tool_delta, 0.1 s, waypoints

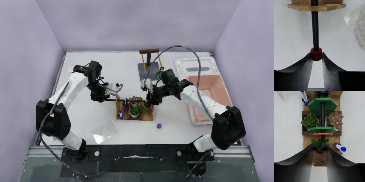R 60 805 427, -77 64 5, 6 -1 100, 26. L -196 822 444, 35 94 -2, -4 0 -100, 22. Camera 948, 0 86 52, 100 0 0

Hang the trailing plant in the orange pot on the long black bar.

R503509507501503497474 L499500501500500500478
